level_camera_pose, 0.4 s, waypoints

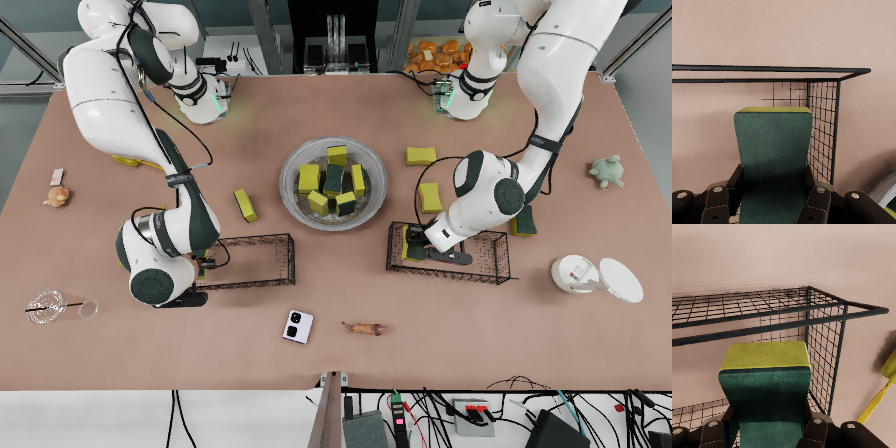R -439 828 181, -28 90 32, -96 -28 -7, 51. L 234 825 240, -26 96 4, -96 -26 12, 50. Camera 931, -1 94 34, 100 1 0
R390707295472590532404472493051 L558706310474596504404474512050

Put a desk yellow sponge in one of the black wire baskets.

R385721294473591531404473494012 L552721309474597503404474512009
